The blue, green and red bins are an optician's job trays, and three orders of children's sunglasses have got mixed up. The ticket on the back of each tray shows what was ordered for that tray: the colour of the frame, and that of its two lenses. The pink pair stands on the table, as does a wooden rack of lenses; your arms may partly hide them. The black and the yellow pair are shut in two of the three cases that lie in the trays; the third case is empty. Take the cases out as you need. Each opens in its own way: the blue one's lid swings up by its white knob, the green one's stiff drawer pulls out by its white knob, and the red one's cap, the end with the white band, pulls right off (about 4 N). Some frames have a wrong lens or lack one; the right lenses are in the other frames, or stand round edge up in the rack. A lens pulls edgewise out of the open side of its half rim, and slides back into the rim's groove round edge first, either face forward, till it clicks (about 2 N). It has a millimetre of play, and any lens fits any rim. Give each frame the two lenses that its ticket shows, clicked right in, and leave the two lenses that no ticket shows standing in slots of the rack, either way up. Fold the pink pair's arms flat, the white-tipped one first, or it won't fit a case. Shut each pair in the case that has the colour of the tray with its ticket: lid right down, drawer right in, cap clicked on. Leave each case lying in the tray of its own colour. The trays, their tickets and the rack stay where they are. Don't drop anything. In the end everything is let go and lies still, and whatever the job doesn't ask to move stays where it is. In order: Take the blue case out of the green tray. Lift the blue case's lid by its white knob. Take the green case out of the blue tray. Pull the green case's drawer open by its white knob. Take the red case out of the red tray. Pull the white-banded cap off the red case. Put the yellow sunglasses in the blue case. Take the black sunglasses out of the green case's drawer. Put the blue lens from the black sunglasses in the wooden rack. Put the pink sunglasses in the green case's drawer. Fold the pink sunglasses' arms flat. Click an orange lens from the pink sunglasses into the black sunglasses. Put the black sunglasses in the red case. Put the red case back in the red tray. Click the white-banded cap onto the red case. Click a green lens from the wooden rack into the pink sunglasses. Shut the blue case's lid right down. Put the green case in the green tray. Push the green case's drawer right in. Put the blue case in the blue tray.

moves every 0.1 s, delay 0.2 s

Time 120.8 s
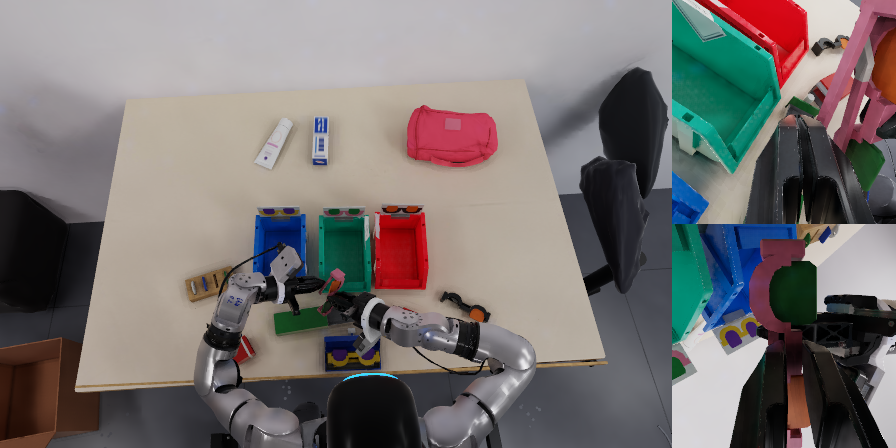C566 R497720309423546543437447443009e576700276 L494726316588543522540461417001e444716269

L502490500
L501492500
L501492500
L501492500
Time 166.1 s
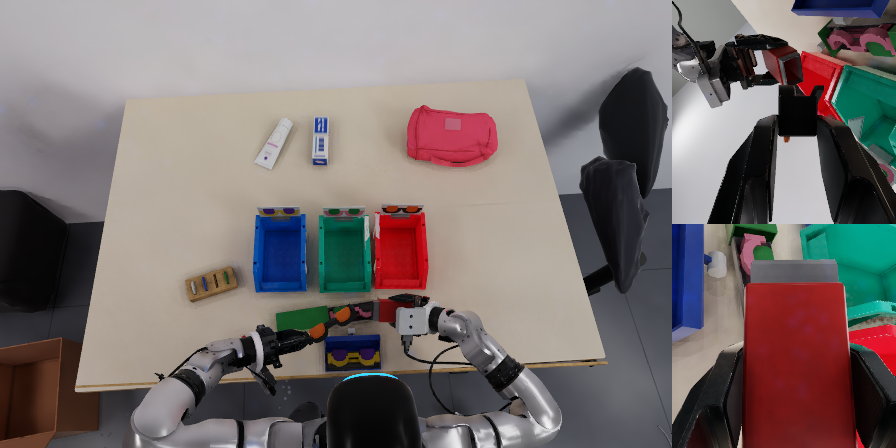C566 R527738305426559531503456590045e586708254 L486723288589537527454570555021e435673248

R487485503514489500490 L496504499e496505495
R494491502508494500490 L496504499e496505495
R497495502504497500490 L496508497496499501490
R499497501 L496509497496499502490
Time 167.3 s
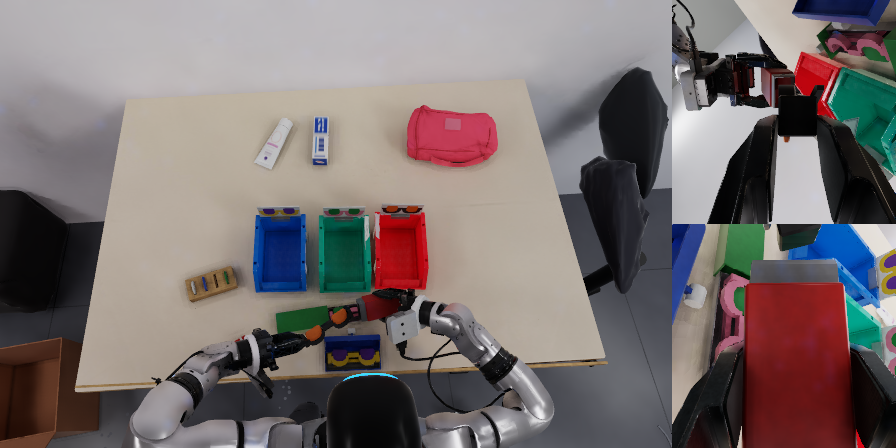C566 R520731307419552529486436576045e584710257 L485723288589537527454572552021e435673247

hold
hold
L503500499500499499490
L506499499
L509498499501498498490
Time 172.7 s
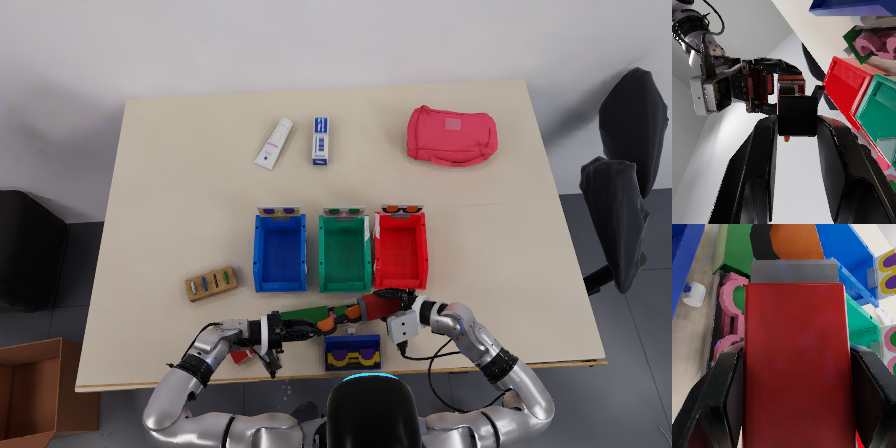C566 R521731307419552529486436576045e584710257 L491728294597522508478575563021e431699253

L503500501497504503490
L505500501497504503490
L506499502497504503490
L505499502498503502490
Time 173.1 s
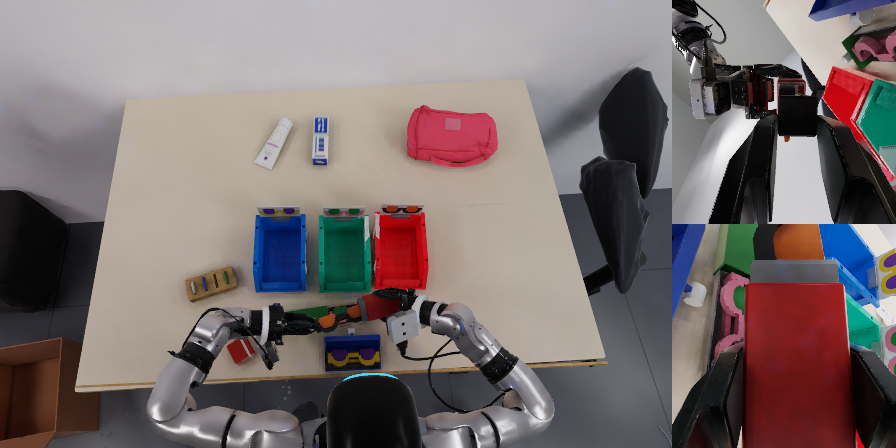C566 R521732307419552529486436576045e584710257 L491727295597526502479575563021e432699257

L502500500
hold
hold
hold
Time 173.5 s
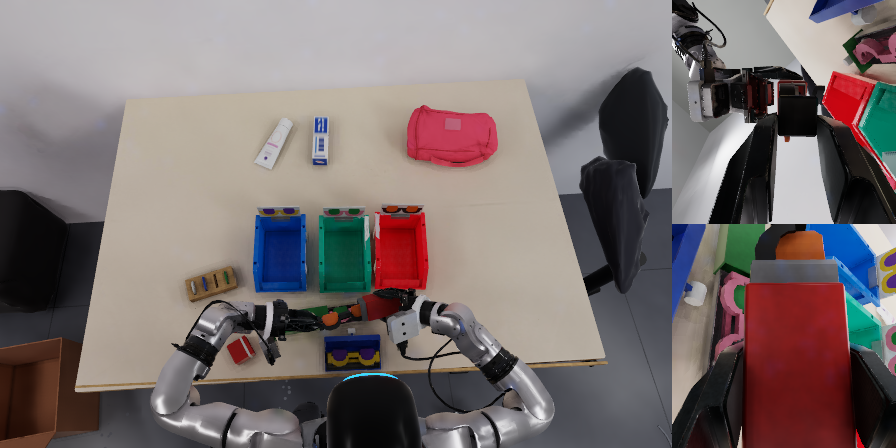C566 R521732307420552529486436576045e584710257 L492726296596528499479575562021e433700259

L506499503498503502490
L511498506498505504490
L514499506498504503490
L514501504
L515502504
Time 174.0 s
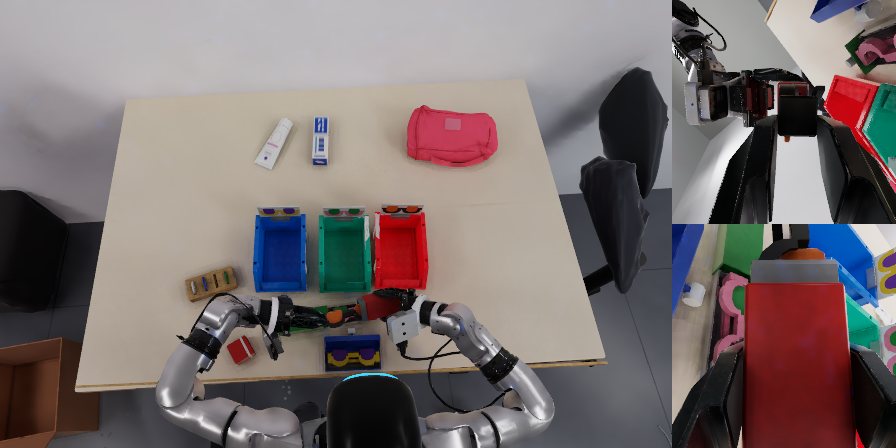C566 R521731307419551529486436575045e584710257 L496726298595531494479575562021e434701263

L516501504
L511500503
L509500503
L510500503
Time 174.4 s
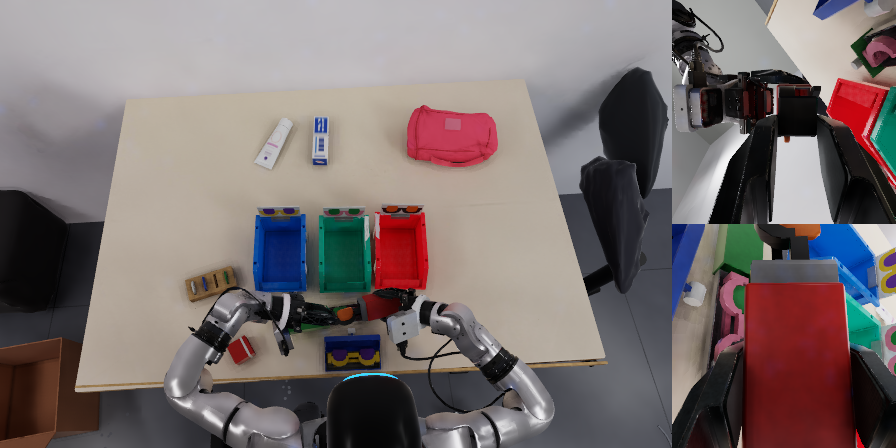C566 R521731307419552529486436576045e584710257 L500726299595531493480576562021e436703266

L510500503
L507499502
L506499503
L507499503
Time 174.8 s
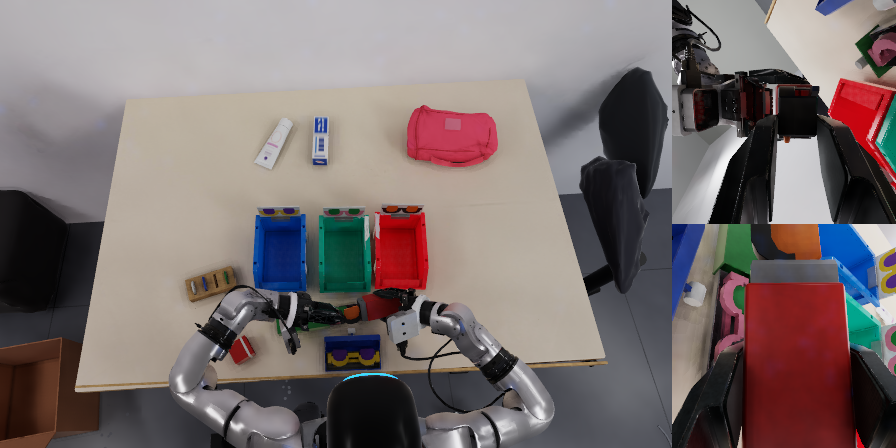C566 R521731307419552529486436576045e584710257 L504727300595532493479576562021e438704268

L508499503
L508499504
L506498503
R499498500 L504498502
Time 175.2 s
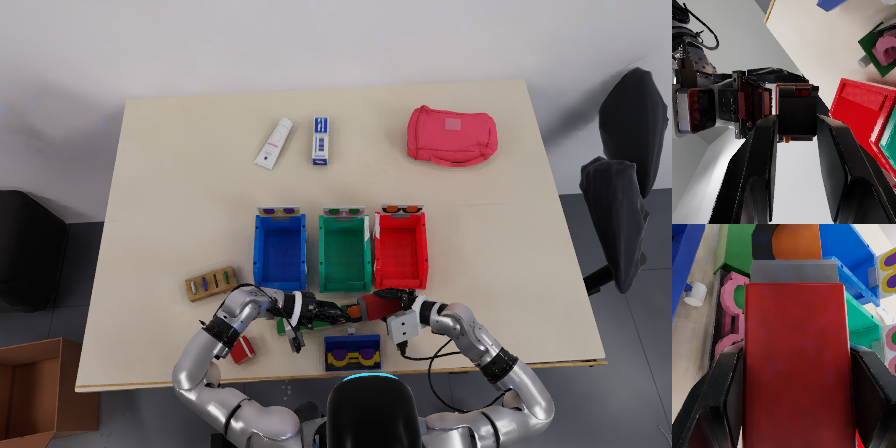C566 R521732307420552529486437576045e584710257 L506727301594532493479576562021e439705269

R498498499 L503497501
R498498499 L503498501
R498498499 L503497501
R498498499 L503497501
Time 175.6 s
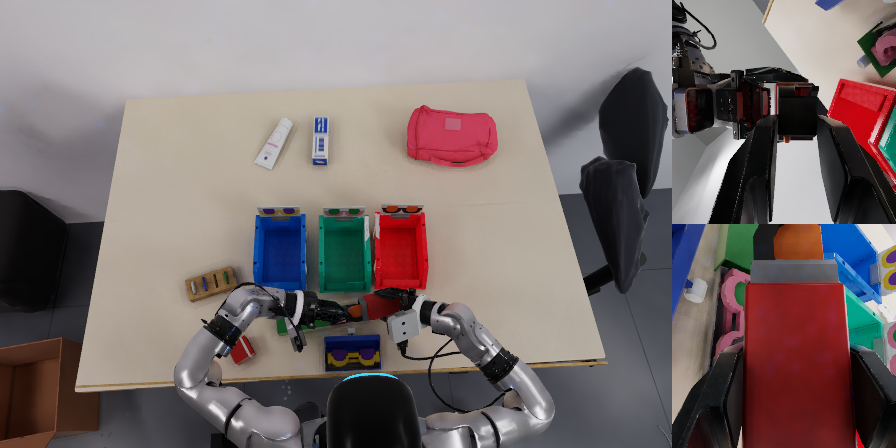C566 R521732307420553529486437576045e584710257 L506727301594532493479576562021e439705270

R498498499 L503498501
R498499499 L502498501
R498499499 L502498500
R498499499 L502498500
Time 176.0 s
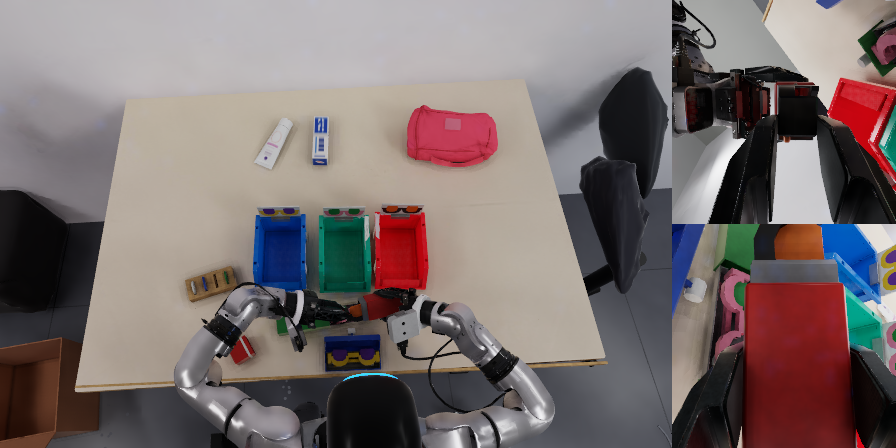C566 R521732307420553529486436576045e584710257 L506727301594532493478576561021e439705270

R498499499 L502499500
R498499499 L502499500
L502499500
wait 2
L500500500500500500514
